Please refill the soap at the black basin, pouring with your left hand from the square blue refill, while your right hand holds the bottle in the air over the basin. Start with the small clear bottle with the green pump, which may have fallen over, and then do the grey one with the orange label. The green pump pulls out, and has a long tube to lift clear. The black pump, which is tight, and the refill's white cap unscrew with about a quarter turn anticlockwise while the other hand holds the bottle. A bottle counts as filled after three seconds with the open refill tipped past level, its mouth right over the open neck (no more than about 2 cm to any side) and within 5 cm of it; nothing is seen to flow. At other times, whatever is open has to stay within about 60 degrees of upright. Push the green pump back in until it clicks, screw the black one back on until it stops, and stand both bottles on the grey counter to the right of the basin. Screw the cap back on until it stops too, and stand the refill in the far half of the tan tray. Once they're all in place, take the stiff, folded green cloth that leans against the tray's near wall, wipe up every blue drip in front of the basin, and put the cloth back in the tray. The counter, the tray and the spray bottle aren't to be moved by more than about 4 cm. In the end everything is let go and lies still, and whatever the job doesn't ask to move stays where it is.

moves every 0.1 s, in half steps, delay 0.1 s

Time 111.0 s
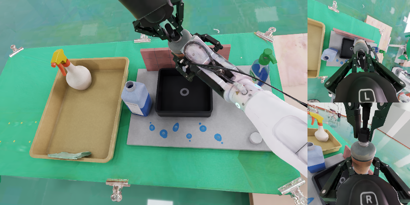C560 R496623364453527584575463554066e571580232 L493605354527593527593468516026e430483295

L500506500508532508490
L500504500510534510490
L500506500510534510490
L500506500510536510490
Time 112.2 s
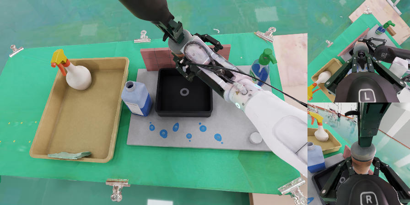C560 R496624364453528584575463554066e571580232 L493607355527592527565503424026e426493298

L498504500521572522490
L498504500521572522490e492522502
L498502500521572520490e490522502
L496502501521572520490
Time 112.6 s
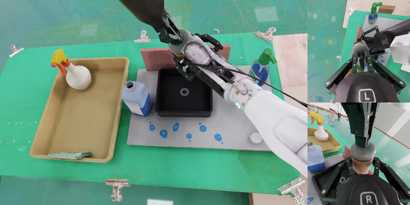C560 R496624364453528584575463554066e571580232 L493607356528592527513524404026e426496298

L496502501523572522490
L497502503513540513532
L497502503503508503532
L498502500500500500528
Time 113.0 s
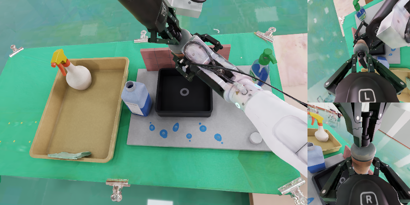C560 R495623364453527584575463554066e571580232 L493607356528592527474535410038e425497298

R504504499 L502502498500502500511
R504504499
R504504499
R504504499
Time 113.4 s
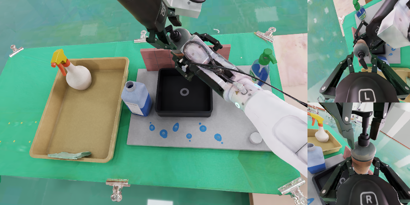C560 R495623364453527584575463554066e571580232 L493607356528592527474535410058e425497298

R502504500
hold
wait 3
L492476492
L486450485
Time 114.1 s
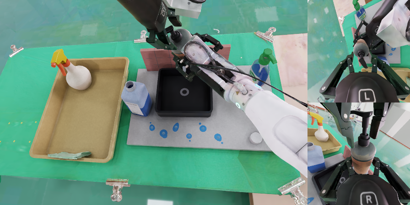C560 R496623364453527584575463554066e571580231 L493606356528592527473535410058e424496298

R523512483497506505490 L476428483501496496500
R546524465492510512490 L468424476501492494500
R574540447485514518490 L454462477494480481500
R595544438482518522490 L451500480486470466500
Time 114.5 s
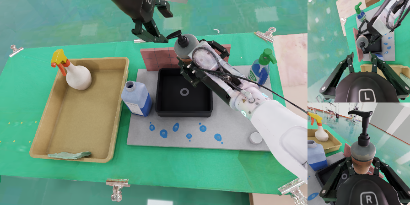C560 R501627360455528585580470552066e572581225 L488594351531591528479535409058e415491293

R603550430481520525490 L439536483480464457510
R604554426479520525490 L448542485481466449510
R594558432482518522490 L450544486486470448514
R587560440484516520490 L451540490491470449509
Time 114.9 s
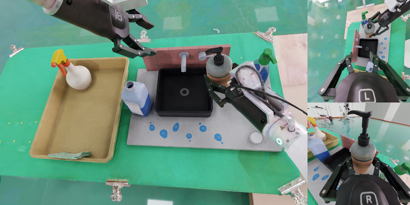C560 R521637346462533586590492543066e579580211 L478600348553581527508526404067e392505281

R553568464490510512490 L455536491497470451512
R526572486 L457534491504470452508
R500556500 L461534488509468455511
R491536506 L459536489507462459508
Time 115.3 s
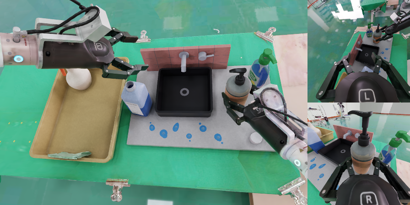C560 R531653338465536586593500538066e579579208 L471607345571558539533522408081e378525261

R492520508 L460540484508460463512
R493512506 L461542482509458467508
R495504505500500502531 L477528487503472479505
R498504502498500500531 L492514492496488491500
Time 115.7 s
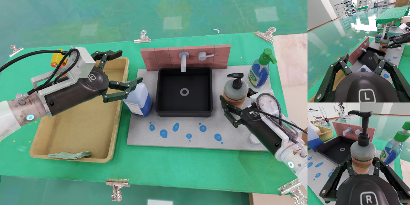C560 R530657339464535587593500538068e575581212 L463615342570538561559519421092e376542241

R500504500498500500527 L500492508
R503506497498500500509
R505508497
R506508499e493502495
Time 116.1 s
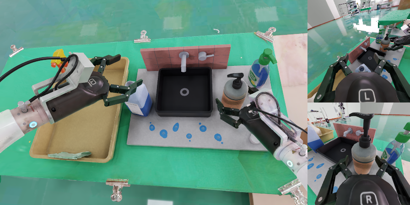C560 R530657339464535587592501538096e575581212 L463615342569536563561518423093e376544238

R504504499
hold
R499502496
R500504498
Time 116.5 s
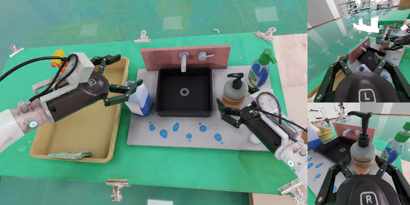C560 R530657340464535587592501538096e574582212 L463615342569536563561517423093e376544239

hold
hold
hold
hold
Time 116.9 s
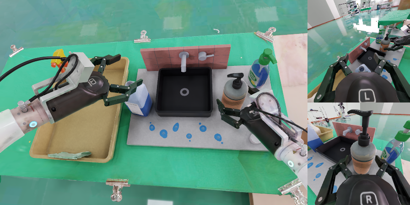C560 R530657339464535586592501538096e574582212 L463615342569536563561517423093e376544238

hold
R510488479 L490522484497488497500
R518478459 L479544468496476493500
R534472433494496493500 L469574443491462488500
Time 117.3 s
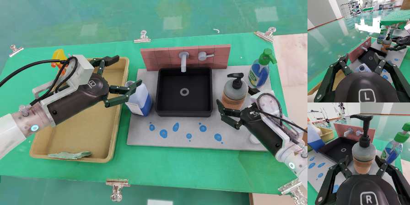C560 R530655337464534587592502538096e576580209 L461618341565536567566517427093e378548233

R541470417489492488500 L462582439492454483500
R539484428485478479500 L460590431490452482500
R534504439480466474500 L459586437490452484500
R533504462478460476500 L468566450493462485500
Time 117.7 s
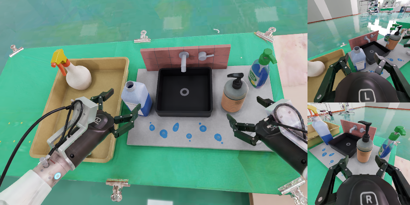C560 R534651323458545579588498548096e592569202 L454634329545534582586506450093e391562208

R531504473477460480500 L477552460495470489500
R533502482477462480500 L486522483499484496500
R528500486477464480500 L498506492500494498500
R525498490473468479500 L496496501
